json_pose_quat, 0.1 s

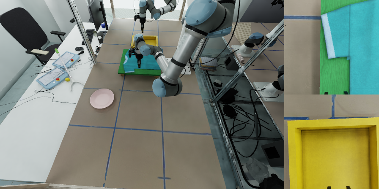R 434 -409 192, 0 0 -100, -1 -100 0, 27. L 436 187 147, 0 -1 -100, 0 -100 1, 27. Camera 367 1124 995, 2 -57 -82, -100 -5 1
{"right": {"position": [0.434, -0.409, 0.192], "rotation": [0.002, 1.000, -0.004, 0.001], "gripper": 0.027}, "left": {"position": [0.436, 0.187, 0.147], "rotation": [0.003, 1.000, 0.001, 0.000], "gripper": 0.027}}

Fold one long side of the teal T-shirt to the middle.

{"right": {"rotation": [0.002, 1.000, -0.003, 0.001]}, "left": {"position": [0.432, 0.147, 0.122], "rotation": [0.004, 1.000, 0.002, 0.000]}}
